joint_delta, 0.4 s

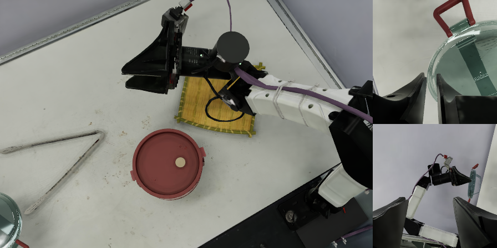R joints 17 105 59 56 -42 96, 411 -27 276, 49 86 14, 9 11 -99, 60. L joints 31 101 82 -56 19 26, 324 455 119, 38 -14 -91, 0 -99 15, 12. Camera 158 2 775, 23 -14 -96, -48 -88 1

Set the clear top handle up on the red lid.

R540600572670578599499 L455466536468631457488
